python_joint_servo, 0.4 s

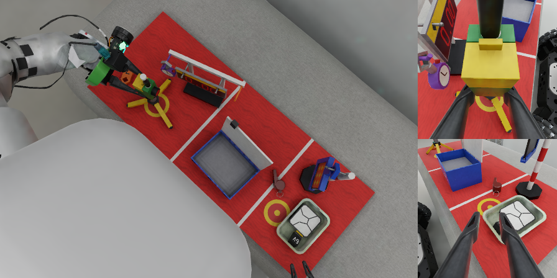R joints -3 -77 51 10 32 25 -57, 180 -261 112, 54 81 -25, 83 -56 -1, 23. L joints -45 78 -74 8 -30 -44 -33, 226 236 133, 25 -83 -50, -96 -29 0, 28. Camera 168 -14 795, 11 11 -99, 69 -72 0
right.servo_j([-0.046, -1.341, 0.883, 0.179, 0.551, 0.438, -0.996])
right.gripper.move(0.023)
left.servo_j([-0.789, 1.361, -1.290, 0.133, -0.526, -0.770, -0.583])
left.gripper.move(0.028)

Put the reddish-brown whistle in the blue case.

right.servo_j([-0.046, -1.341, 0.883, 0.179, 0.551, 0.439, -0.997])
right.gripper.move(0.024)
left.servo_j([-0.781, 1.351, -1.293, 0.147, -0.511, -0.763, -0.597])
left.gripper.move(0.000)
